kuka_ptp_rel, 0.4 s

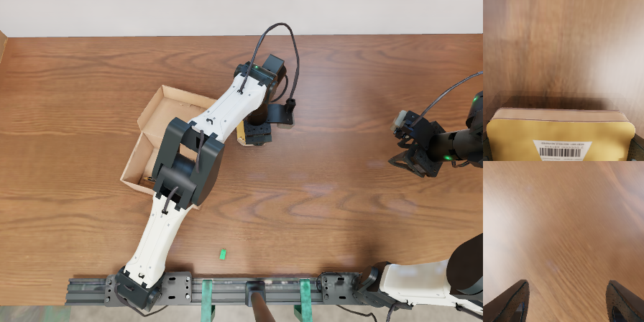R joints -27 96 72 -65 -24 -83, 298 -331 145, 22 35 -91, 82 -57 -2, 49. L joints -33 144 122 -67 5 55, 412 -10 25, -2 -8 -100, -100 -8 3, 80. Camera 65 33 785, 32 0 -95, 0 -100 0

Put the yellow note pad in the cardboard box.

R: GRIP(49.3)
L: PTP_REL {A1 -4.97, A2 -21.98, A3 -24.22, A4 2.42, A5 -1.29, A6 -20.53}
L: GRIP(38.5)
